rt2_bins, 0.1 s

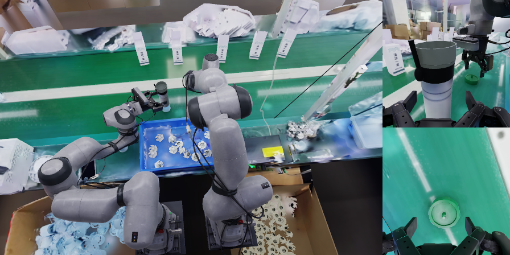R 658 -169 50, -2 0 -100, 91 -41 -2, 89. L 646 106 142, 52 -82 -26, -84 -54 1, 89. Camera -140 -3 1189, 48 -3 -88, -10 -100 -2

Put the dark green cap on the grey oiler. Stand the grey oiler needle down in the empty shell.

0 128 128 124 128 128 128 0 129 126 127 128 128 127 0
